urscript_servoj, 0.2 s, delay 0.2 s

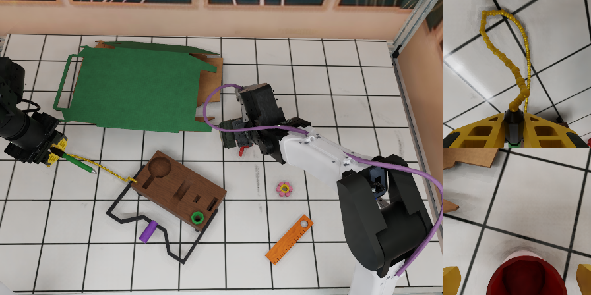R joints 27 113 72 -13 4 7, 449 -112 56, 56 17 -81, 28 -96 -1, 84. L joints 5 105 85 -66 13 -55, 355 300 117, 8 -21 -97, 86 -48 17, 13. Camera 1 -4 859, 44 -5 -90, -3 -100 5
servoj([0.4737, 1.9759, 1.2651, -0.2329, 0.0773, 0.1246]) # right
rq_move(24) # right
servoj([0.0896, 1.8318, 1.4815, -1.1601, 0.2221, -0.9656]) # left
rq_move(219) # left

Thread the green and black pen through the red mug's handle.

servoj([0.4739, 1.9827, 1.2350, -0.2336, 0.1023, 0.1455]) # right
rq_move(22) # right
servoj([0.0663, 1.8848, 1.5335, -1.0802, 0.2494, -0.9989]) # left
rq_move(255) # left
